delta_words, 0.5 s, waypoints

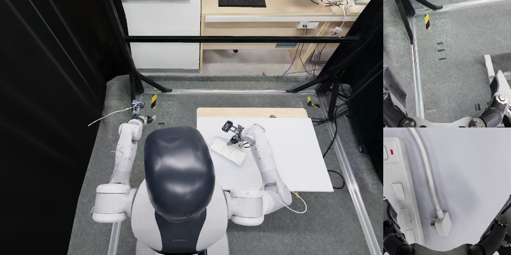R 256 1160 573, -29 87 40, 61 -15 78, 126. L -291 1053 668, 12 60 79, 99 1 -15, 126. Camera 1214, -1 88 48, 100 1 0

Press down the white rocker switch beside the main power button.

R left 10 down 3 away 6 tipaway 0
